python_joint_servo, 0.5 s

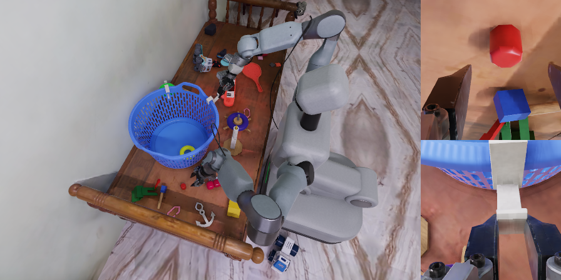R joints -67 -69 30 111 120 -19 -41, 453 -164 278, 34 41 -85, 77 -63 0, 16. L joints 98 37 -55 -126 18 2 57, 458 299 85, 46 19 -87, -38 93 0, 48. Camera 241 638 1180, 16 -49 -86, -95 -31 0
right.servo_j([-1.169, -1.209, 0.515, 1.936, 2.101, -0.336, -0.724])
right.gripper.move(0.016)
left.servo_j([1.711, 0.644, -0.965, -2.196, 0.321, 0.031, 0.999])
left.gripper.move(0.048)

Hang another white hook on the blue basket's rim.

right.servo_j([-1.175, -1.173, 0.493, 1.982, 2.093, -0.275, -0.675])
right.gripper.move(0.000)
